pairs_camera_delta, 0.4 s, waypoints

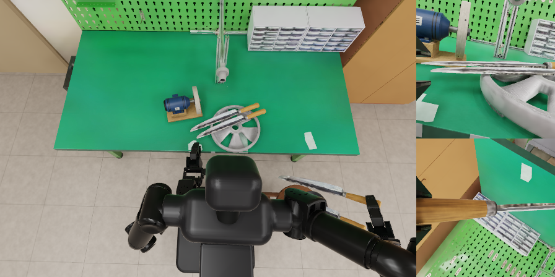R 642 242 894, 10 -83 55, -57 -50 -65, 31. L -61 43 1273, 12 -80 58, 18 59 78, 30. Camera 1283, -1 -32 -95

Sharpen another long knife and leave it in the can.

R: position x=+82 y=+91 z=-13 rotation rx=-4.6 ry=+11.3 rz=+4.3 grip=-31 | L: position x=-4 y=-4 z=+0 rotation rx=+0.5 ry=-0.4 rz=-0.3 grip=+1
